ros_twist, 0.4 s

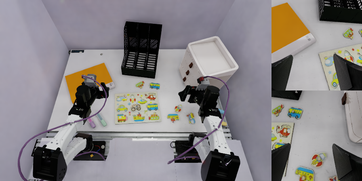R 286 -280 145, 86 29 -42, 16 -94 -31, 82. L 316 230 166, 92 -23 -31, -18 -97 18, 82. Camera -169 9 957, 51 2 -86, 0 -100 -2

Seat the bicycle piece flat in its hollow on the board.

right_twist: {linear: {x: -0.009, y: 0.103, z: -0.025}, angular: {x: -0.03, y: 0.31, z: 0.22}}
right_gripper: {position: 0.074}
left_twist: {linear: {x: -0.025, y: -0.017, z: -0.025}, angular: {x: 0.02, y: 0.01, z: -0.33}}
left_gripper: {position: 0.082}
